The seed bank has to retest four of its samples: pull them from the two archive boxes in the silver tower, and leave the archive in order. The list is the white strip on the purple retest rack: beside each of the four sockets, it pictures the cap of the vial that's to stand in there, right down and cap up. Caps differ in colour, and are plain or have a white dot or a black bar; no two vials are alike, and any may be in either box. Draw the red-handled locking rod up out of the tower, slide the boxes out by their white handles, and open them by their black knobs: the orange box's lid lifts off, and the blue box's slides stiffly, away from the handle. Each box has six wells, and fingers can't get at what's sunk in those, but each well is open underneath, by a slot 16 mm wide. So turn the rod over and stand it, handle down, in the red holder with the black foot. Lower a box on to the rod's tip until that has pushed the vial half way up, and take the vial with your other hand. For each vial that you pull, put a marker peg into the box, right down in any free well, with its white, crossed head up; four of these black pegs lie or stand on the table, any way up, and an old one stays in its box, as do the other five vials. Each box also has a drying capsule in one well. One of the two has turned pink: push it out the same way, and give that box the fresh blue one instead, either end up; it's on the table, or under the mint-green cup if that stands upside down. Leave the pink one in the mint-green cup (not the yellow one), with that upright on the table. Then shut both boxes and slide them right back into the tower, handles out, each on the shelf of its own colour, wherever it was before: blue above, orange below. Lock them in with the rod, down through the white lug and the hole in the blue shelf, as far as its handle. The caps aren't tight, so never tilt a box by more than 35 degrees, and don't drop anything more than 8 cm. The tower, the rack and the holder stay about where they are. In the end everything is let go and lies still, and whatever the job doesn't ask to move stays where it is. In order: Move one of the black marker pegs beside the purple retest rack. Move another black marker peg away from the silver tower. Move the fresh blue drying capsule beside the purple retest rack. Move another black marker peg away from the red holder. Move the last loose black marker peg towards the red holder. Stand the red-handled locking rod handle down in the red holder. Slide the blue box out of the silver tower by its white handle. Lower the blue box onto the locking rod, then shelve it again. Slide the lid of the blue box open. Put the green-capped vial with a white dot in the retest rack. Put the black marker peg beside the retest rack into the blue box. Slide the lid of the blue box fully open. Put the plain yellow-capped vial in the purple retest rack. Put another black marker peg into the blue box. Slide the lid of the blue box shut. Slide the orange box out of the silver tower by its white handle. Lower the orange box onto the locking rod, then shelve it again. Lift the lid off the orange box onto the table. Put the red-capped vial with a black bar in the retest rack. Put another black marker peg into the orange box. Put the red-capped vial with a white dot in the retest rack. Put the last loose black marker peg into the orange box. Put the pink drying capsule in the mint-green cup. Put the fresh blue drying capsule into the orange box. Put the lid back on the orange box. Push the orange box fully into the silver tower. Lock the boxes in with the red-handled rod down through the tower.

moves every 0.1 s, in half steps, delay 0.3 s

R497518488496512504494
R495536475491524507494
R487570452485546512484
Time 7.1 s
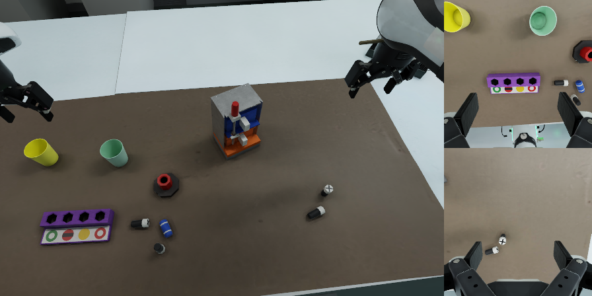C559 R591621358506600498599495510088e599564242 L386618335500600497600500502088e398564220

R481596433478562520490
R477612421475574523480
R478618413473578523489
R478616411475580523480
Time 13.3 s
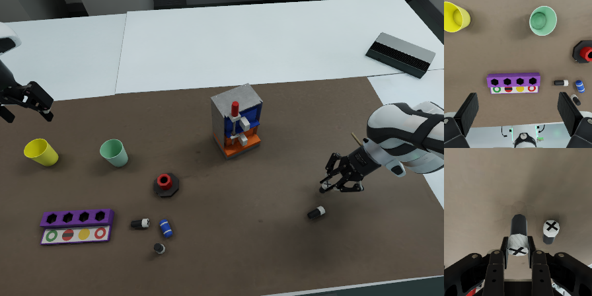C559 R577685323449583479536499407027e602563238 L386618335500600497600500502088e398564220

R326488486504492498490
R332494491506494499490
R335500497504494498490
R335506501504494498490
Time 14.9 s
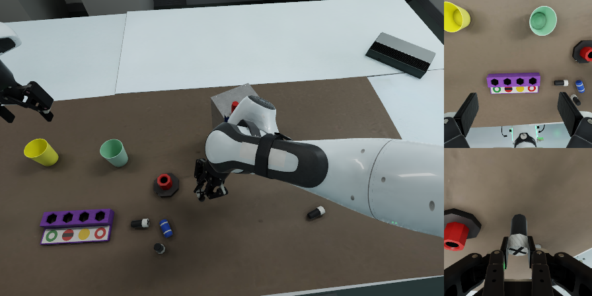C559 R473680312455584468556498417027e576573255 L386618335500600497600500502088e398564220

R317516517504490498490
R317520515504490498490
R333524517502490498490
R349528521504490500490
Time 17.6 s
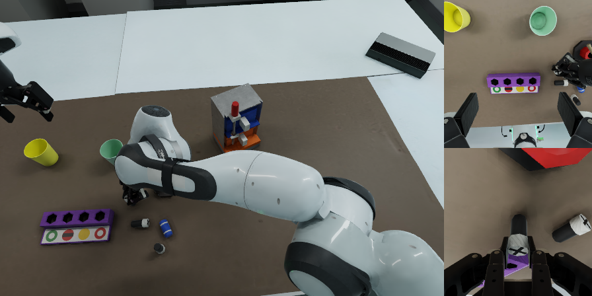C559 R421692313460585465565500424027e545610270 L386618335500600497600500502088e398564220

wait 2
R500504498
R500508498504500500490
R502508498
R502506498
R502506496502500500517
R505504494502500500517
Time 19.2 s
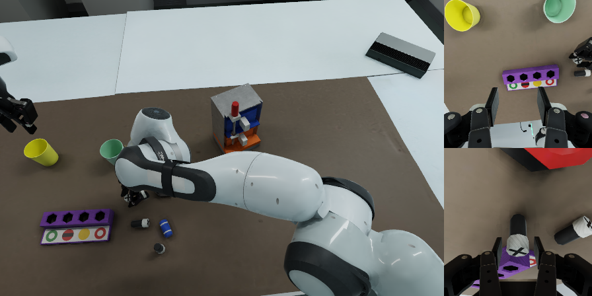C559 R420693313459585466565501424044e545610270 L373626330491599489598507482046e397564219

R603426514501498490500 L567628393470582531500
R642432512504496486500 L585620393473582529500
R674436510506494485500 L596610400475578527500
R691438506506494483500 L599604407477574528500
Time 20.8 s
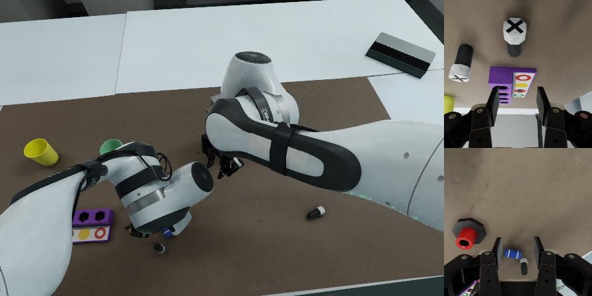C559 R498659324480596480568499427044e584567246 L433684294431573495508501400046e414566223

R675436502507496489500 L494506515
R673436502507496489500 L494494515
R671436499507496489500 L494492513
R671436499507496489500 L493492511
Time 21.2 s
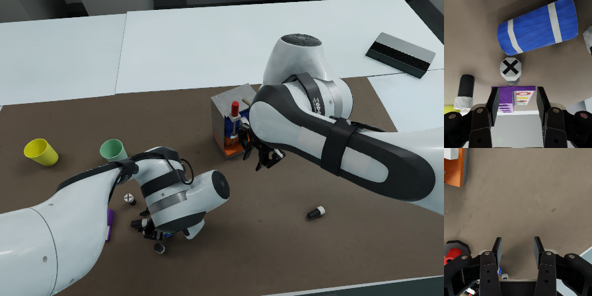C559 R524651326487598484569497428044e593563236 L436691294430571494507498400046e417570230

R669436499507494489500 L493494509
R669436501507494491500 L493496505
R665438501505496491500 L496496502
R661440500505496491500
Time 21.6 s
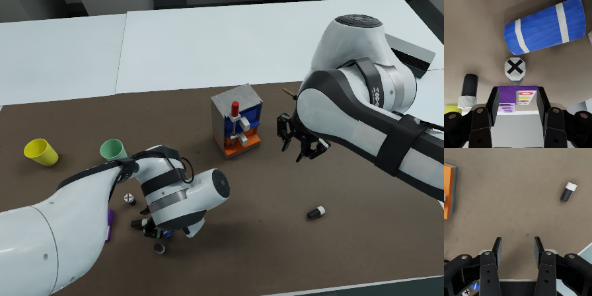C559 R550643329494599489570496429044e600561227 L436691296430571495507499400046e417570230

R631448499505496493500
R601458495503496494500
R559472491
R529482489
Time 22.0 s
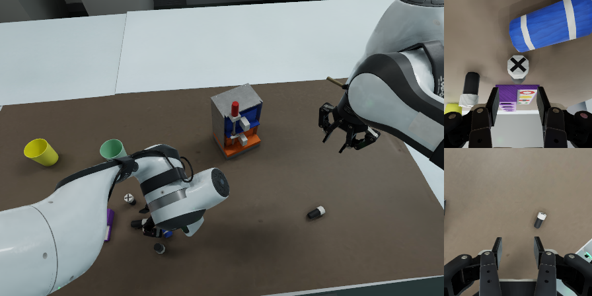C559 R574635331500600493571495430044e604561220 L435691296430571495507500400046e417570231

R513488489
R507490489
R507490489
R507490489
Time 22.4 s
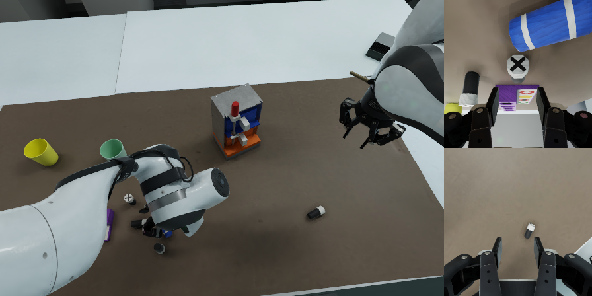C559 R581633331502600495571495430044e605561218 L435690296430571495507500400046e417570231

R507488491
R507490495
R504490498
R504494502
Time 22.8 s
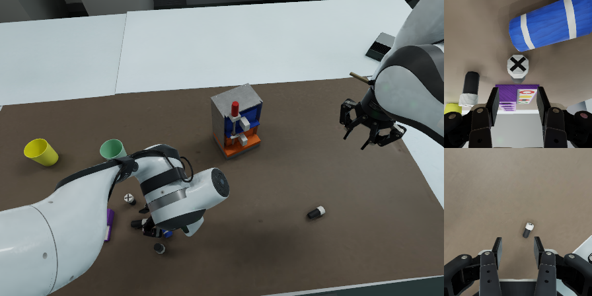C559 R581632330502600494572494431044e605561218 L435690296430571495507500400046e417570231

R502498502
hold
hold
R498500504
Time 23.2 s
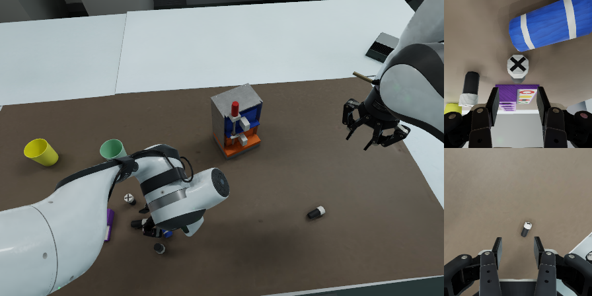C559 R582631330502600494572494431044e605561217 L435690296430571495507500400046e417570230

R498500504
hold
hold
hold
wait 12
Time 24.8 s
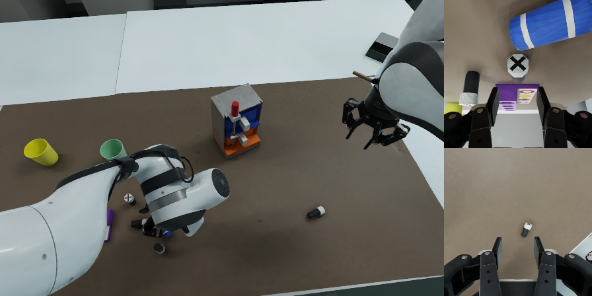C559 R582631330502600494572494431044e605561218 L435690296429571495507500400046e417570230

L500518500
L500536500
L500552500
L504566504
L505560507
L507548507
L509534507
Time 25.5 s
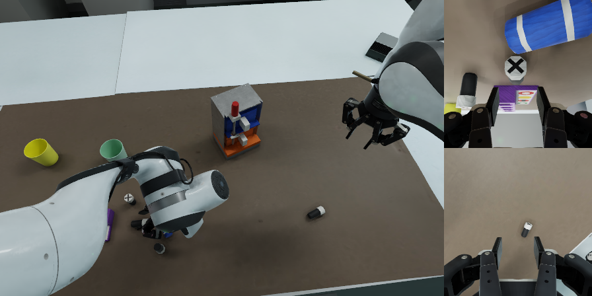C559 R582631330502600494572494431044e605561218 L434693295429570495507500400046e417570231

L509524509
L511520511
L511520511
L509518509
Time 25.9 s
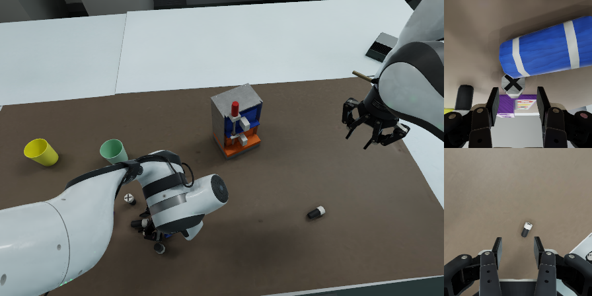C559 R582631330502600494572494431044e605561218 L434696295429570494507499400046e418571233

L507514507
L505510507500498500460
L506504505500498500460
L504500504500498500460
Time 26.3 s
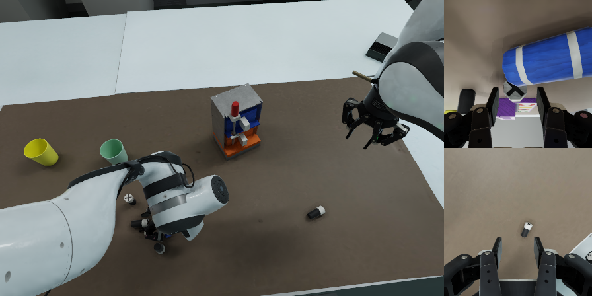C559 R582631330502600494572494431044e605561218 L435698295429571495507500400046e418572234

L500496502500500500471
L498496498500500500476
L498496498500500500476
L498496496500500500476
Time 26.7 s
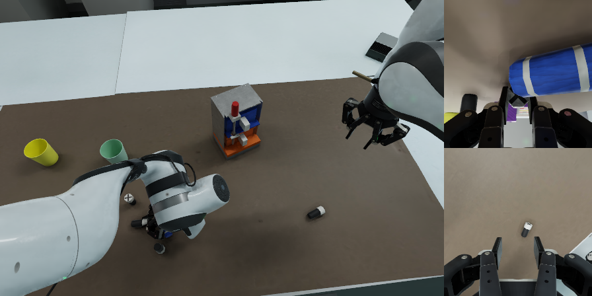C559 R582631330502600494572494431044e605561218 L436699297430571495507500400025e419573236

L498496496
L498496496
L498496496
L496496496
L496474496
L496454496
L490424503503496494490
L485400506508494487490
L460376520516484466490
L432362533524476448490
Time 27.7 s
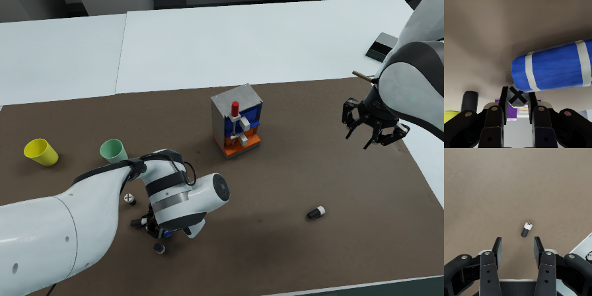C559 R582631330502600494572494431044e605561218 L435697297429570495508501400025e417571233

L398388547534470433490
L373420554541466426490
L365456553545464425490
L367482551545462425490
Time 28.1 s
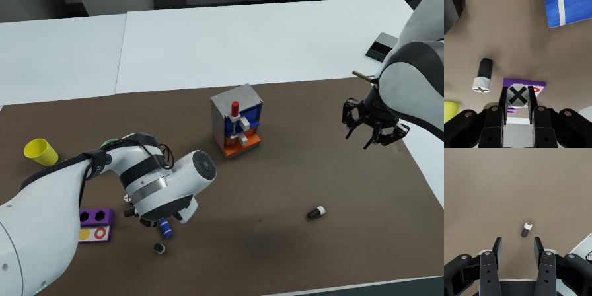C559 R582631330502600494572494431044e605561218 L430680304445583496520508402025e411566220

L375498554545462425490
L381502559545462425490
L382504563545462427490
L382504567544462429490
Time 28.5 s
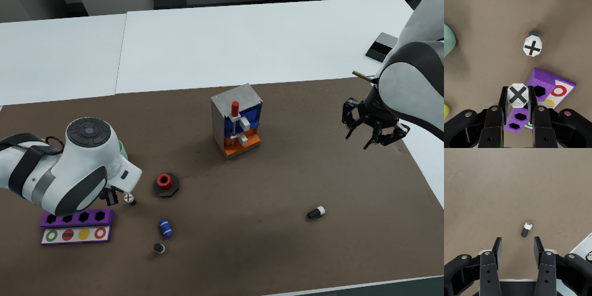C559 R582631330502600494572494431044e605561218 L410674316481598509544517412025e401562203

L394512564542464432490
L426516548531474453490
L438530549527476459490
L455528545521480470490
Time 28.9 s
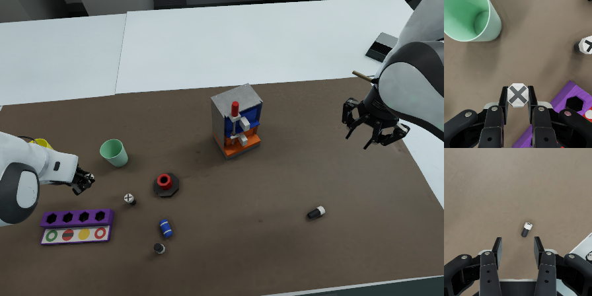C559 R582631330502600494572494431044e605561218 L391674326517593531567512427025e395562202

L450546549522480468490
L455540543517484478490
L446558548519484474490
L461558542514488481490
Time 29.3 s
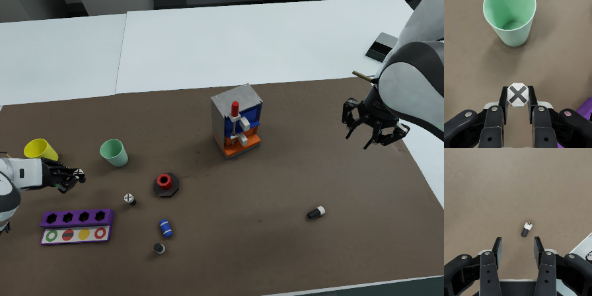C559 R582631330502600494572494431044e605561218 L384678330532583545577505437025e391563207

L468562535509494489490
L479550528
L487536523
L490520521
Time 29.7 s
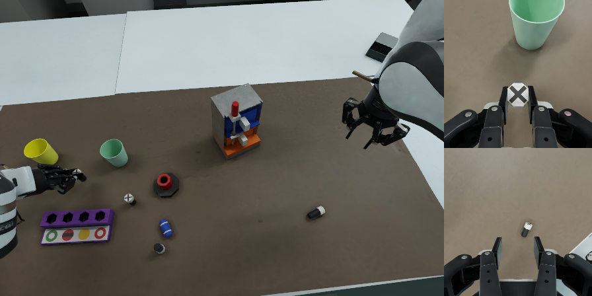C559 R582631330502600494572494431044e605561218 L379687333538575554582499443025e392564217

L492510517
L492504515
L492502513
L493500511
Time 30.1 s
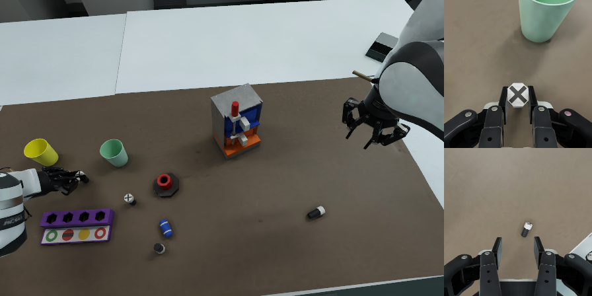C559 R582631330502600494572494431044e605561218 L378691335538576553582499443025e394565223

L493500511
L493500511
L493502509
L493504507
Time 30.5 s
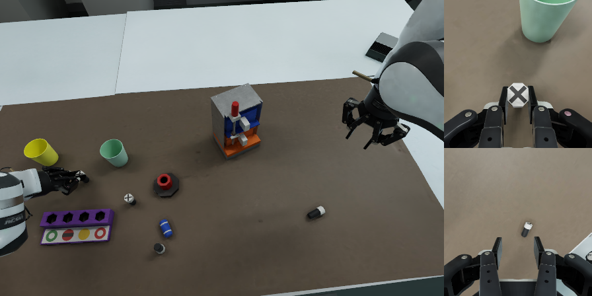C559 R582631330502600494572494431044e605561218 L378691335538575554582499443025e395565224

L494504503
L496502502
hold
hold
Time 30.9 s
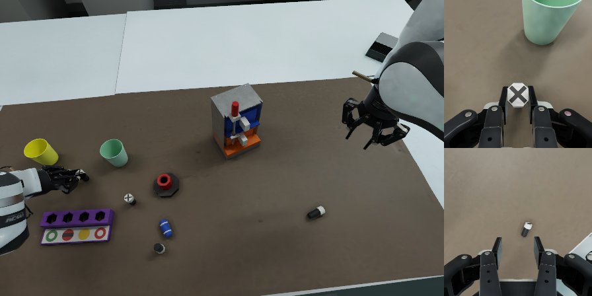C559 R582631330502600493572494431044e605561218 L378692336538575554582500443025e395566225

hold
hold
hold
hold
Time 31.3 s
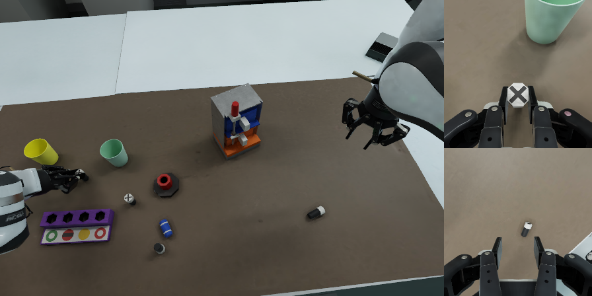C559 R582631330502600493572494431044e605561218 L377692336538575554582500443025e395566225

L502498498500500500519
L502498498500500500519
L502498498500500500519
L502498498500500500512
L502496498
L502496498
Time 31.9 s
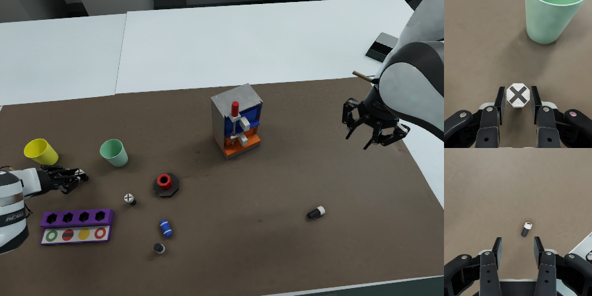C559 R582631330502600493572494431044e605561217 L377692336538575554582500443044e395566225

L499476492
L495454487
L505426476492494499500
L514402467484488500500
L539402458472482499500
L556412452470476499500
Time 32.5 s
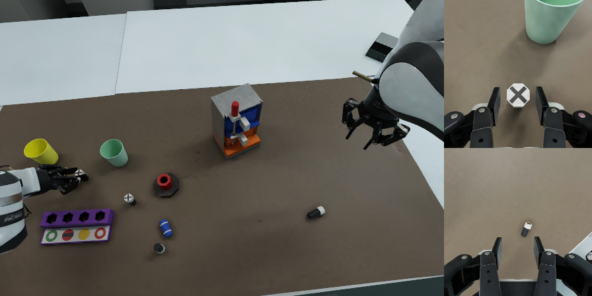C559 R582631330502600493572494431044e605561217 L376690336538576553582500442044e394565222

L570424448464474500500
L564440449466474502500
L579458443455470503500
L566476447461474504500
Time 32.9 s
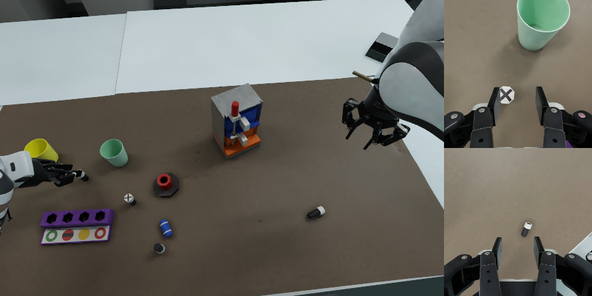C559 R582631330502600493572494431044e605561217 L383677332533584542587490451044e392563210

L588486437449468504500
L609490428437460505500
L628488422425454508500
L638488423420452509500
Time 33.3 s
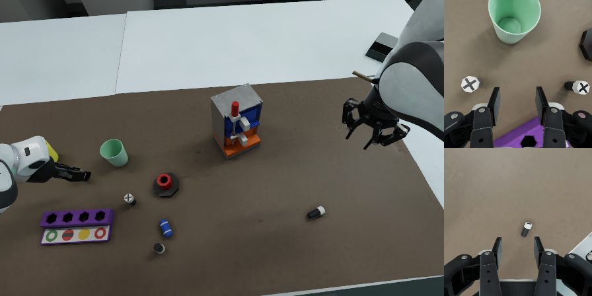C559 R582631330502600493572494431044e605561217 L395672325528592527592482466044e394562202

L635492429418452511500
L632506434416452513500
L631518442414452512500
L637540449412452512500
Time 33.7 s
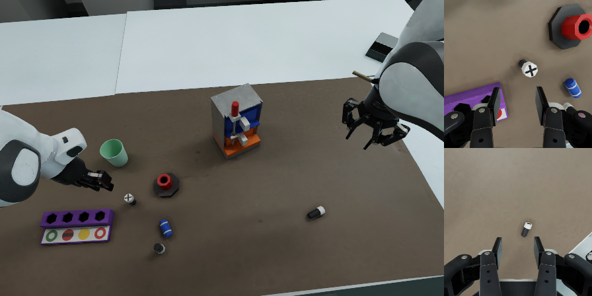C559 R582631330502600493572494431044e605561217 L418669311526596494596474496044e398562204

L640554454412452510500
L625586462418456509500
L606610470425458508500
L568612486447470508500
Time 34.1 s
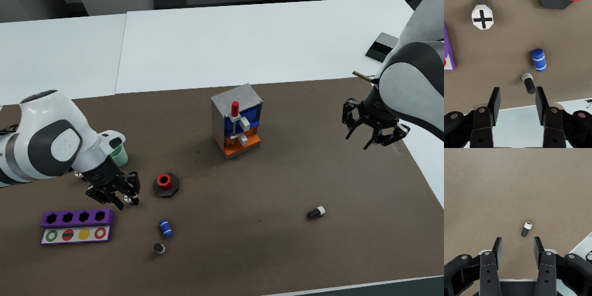C559 R582631330502600493572494431044e605561217 L438671298528587459594483528044e402564218

L537602496467482506500
L517564506483490506500
L511528509493494505500
L509506511497494506500
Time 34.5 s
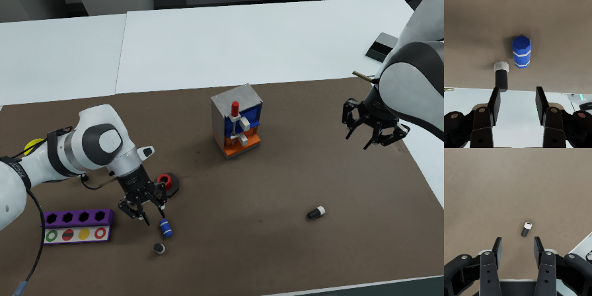C559 R582631330502600493572494431044e605561217 L451687293534572439589496546044e406570235

L507500509499494506500
L505500507499494506500
L506502503497496506500
L506504501
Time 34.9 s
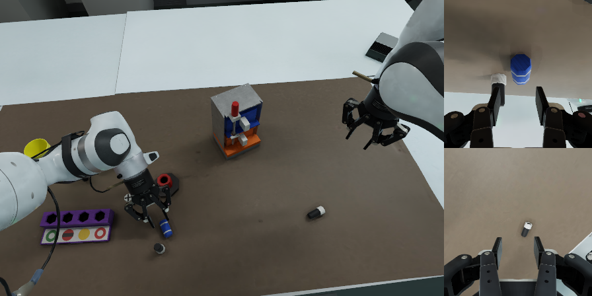C559 R582631330502600493572494431044e605561217 L451690294535570438589497546044e407573240

L504504500
L502504500
L500504502
L498504504
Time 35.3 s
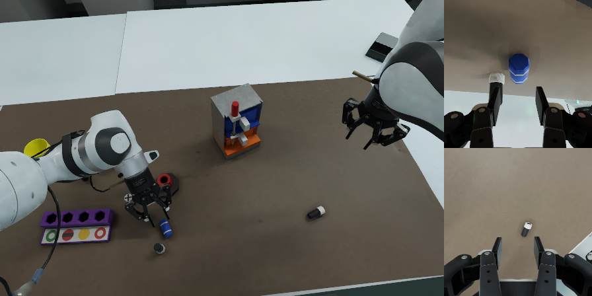C559 R582631330502600493572494431044e605561217 L452690294534571438588500548044e408573240

L498504504
L498504504
L498504502
L498504502
hold
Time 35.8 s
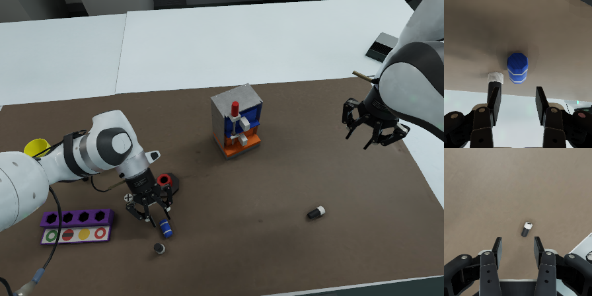C559 R582631330502600494572494431044e605561217 L452690294534571438588500548044e408573241

hold
hold
hold
hold
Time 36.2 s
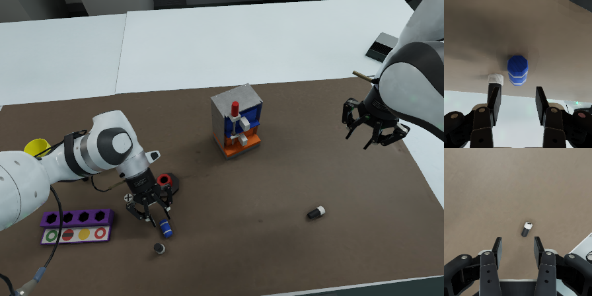C559 R582631330502600494572494431044e605561217 L452691295534570438588500548044e408574241

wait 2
L498516500
L498534500
L498548500
L500560498502500498500
L500546498
L500530496
L501512494
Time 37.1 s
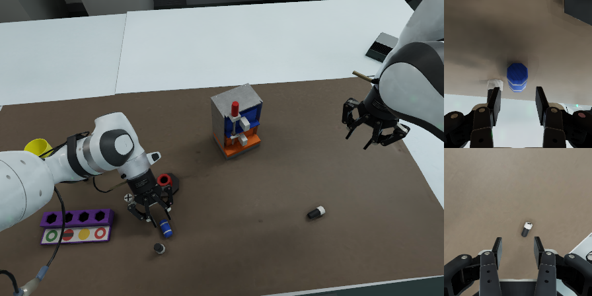C559 R582631330502600494572494431044e605561217 L452695295534571438587501548044e408575243

L502502496
L502500496
L502500496
L502498496
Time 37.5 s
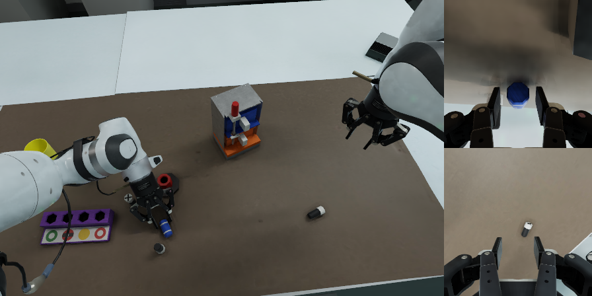C559 R582631330502600494572494431044e605561217 L452699295534570437588501548044e409576245

L503498494
L501498494500498498460
L501496494500498500460
L498496496500500500460
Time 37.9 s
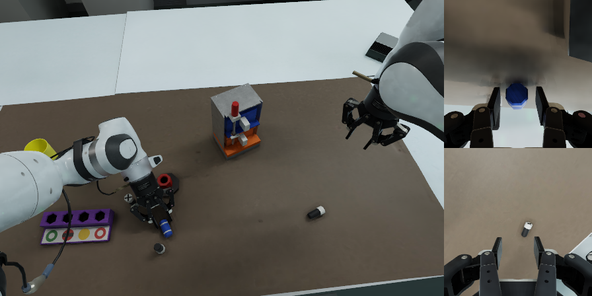C559 R582631330502600494572494431044e605561217 L452699295534571438588500548044e409576245

L498494498500500500474
L498494498500500500476
L498494498500500500476
L498496498500500500476
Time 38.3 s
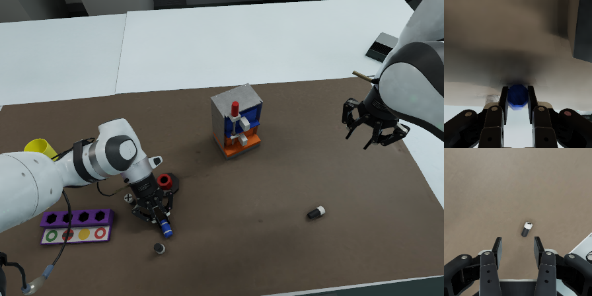C559 R582631330502600494572494431044e605561217 L452699295535570438587500548025e409576245

hold
hold
hold
hold
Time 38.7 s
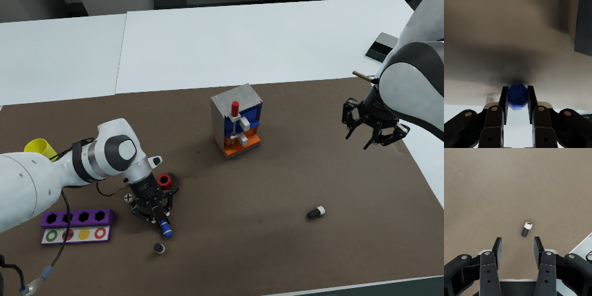C559 R582631330502600494572494431044e605561217 L452699294535571438587499548025e409576245

L500480502
L500458502
L494432499511496509490
L486414498520492520490
L471418493538486539490
L457432487554484554490
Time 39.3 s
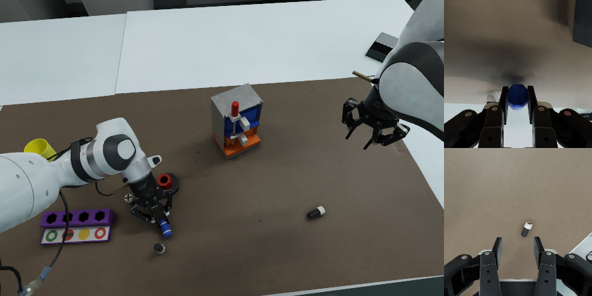C559 R582631330502600494572494431044e605561217 L452696295535571439587499549025e408574241

L452456480565482564490
L449472472569480564490
L447484472571480564490
L442492475571480562490
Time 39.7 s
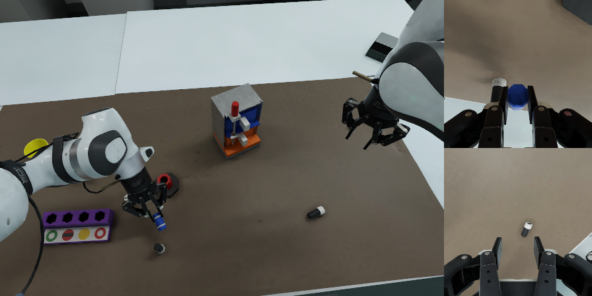C559 R582631330502600494572494431044e605561217 L447686297522589459583506556025e406567224

L442494481571480562490
L443494487572480560490
L443492491572480560490
L442490497572480560490
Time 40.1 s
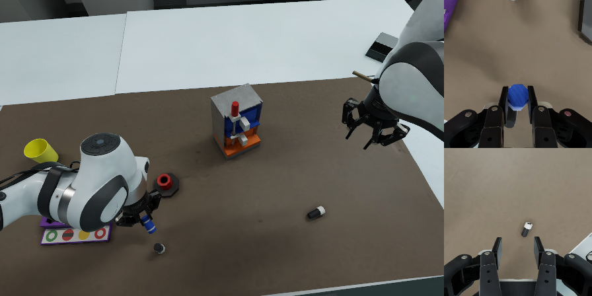C559 R582631330502600494572494431044e605561217 L439685293491599494573511567025e404562202

L445494502572480560490
L453498507572482558490
L471512511552488542490
L488524513532494524490
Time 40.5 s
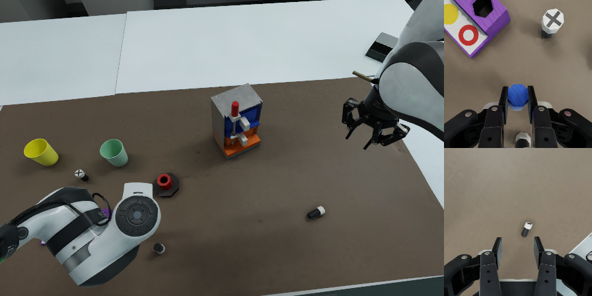C559 R582631330502600494572494431044e605561217 L431686291459588525562507578025e407563190

L504526521515498510490
L509526523506500503490
L515522524
L522516523
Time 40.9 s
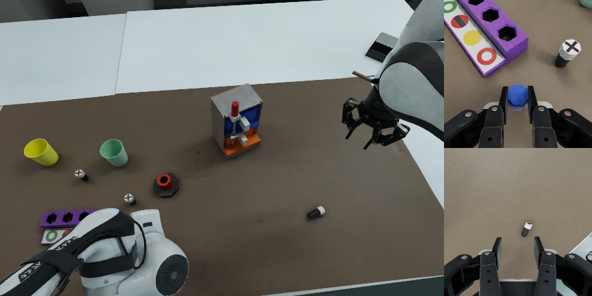C559 R582631330502600494572494431044e605561217 L425689289442571540557501582025e412563188

L526508523
L528502523
L529498525
L527498525
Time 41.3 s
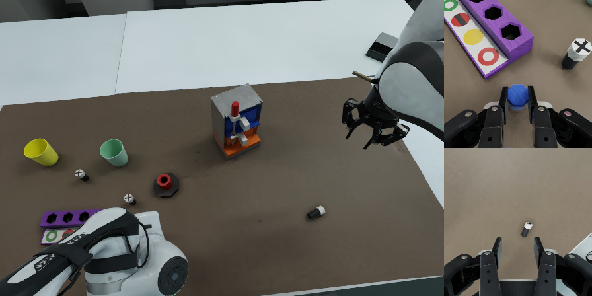C559 R582631330502600494572494431044e605561217 L423692289441571539556502583025e413563192

L527498525
L526500521
L519504514
L509504507
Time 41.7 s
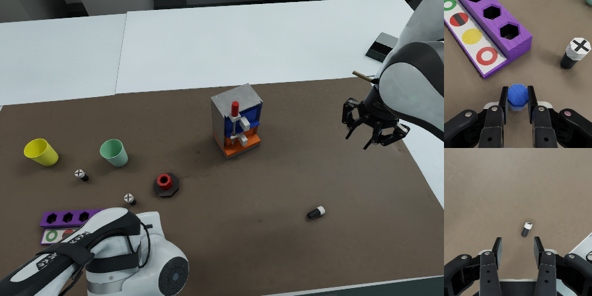C559 R582631330502600494572494431044e605561217 L425691290441570540557500582025e413563193

L502502502
hold
L494496497
L494498497
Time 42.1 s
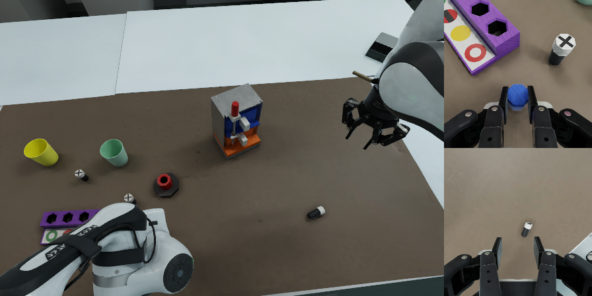C559 R582631330502600494572494431044e605561217 L427692292443571541557500582025e413563196

L494498497
L496498498
L496498498
L496498498
L498498498
L498498498
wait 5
